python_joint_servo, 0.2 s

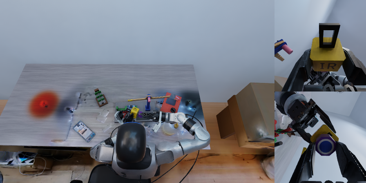R joints -56 -86 62 -21 -35 -38 -32, 214 -32 234, 11 99 -3, -20 5 98, 32. L joints -15 32 -53 -16 -98 -29 -51, 228 10 236, 39 -45 80, -79 29 54, 46. Camera -99 -28 1049, 50 3 -87, 2 -100 -2
right.servo_j([-0.978, -1.493, 1.079, -0.362, -0.611, -0.660, -0.562])
right.gripper.move(0.032)
left.servo_j([-0.269, 0.550, -0.918, -0.287, -1.711, -0.503, -0.898])
left.gripper.move(0.046)

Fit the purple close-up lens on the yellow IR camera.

right.servo_j([-0.988, -1.474, 1.081, -0.356, -0.611, -0.662, -0.546])
right.gripper.move(0.000)
left.servo_j([-0.270, 0.555, -0.915, -0.291, -1.716, -0.502, -0.897])
left.gripper.move(0.002)
